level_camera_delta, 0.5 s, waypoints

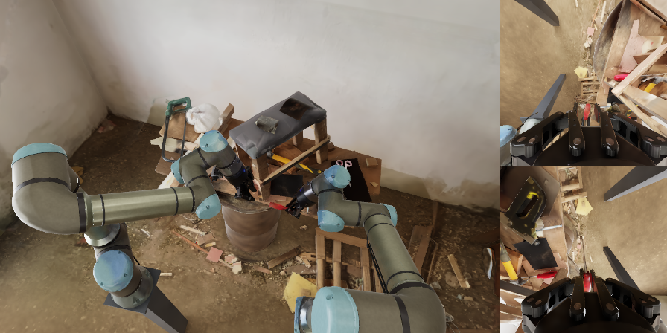R 150 1076 569, -39 91 13, -31 0 -95, 16. L 8 1008 592, 41 91 -7, 20 -2 98, 37. Camera 1231, 0 81 58, 100 0 0

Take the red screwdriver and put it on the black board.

R637518541502552503484 L393463506500459495499
